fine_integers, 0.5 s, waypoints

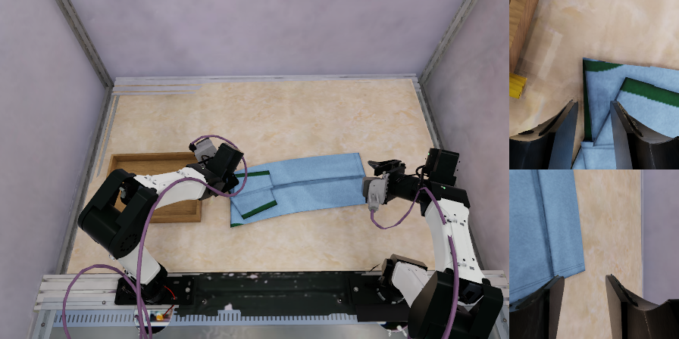R 270 -263 157, 56 69 -47, 66 -2 75, 39. L 314 131 30, 62 7 -78, 41 -87 26, 30. Camera -181 21 949, 50 2 -86, 0 -100 -2
26956,-26349,15720,15297,21476,15866,3902,31445,13130,3011,27706,7457,9984,2958

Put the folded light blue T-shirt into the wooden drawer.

26959,-26333,15749,15278,21490,15876,3998,31547,13309,2121,27894,7430,9734,0
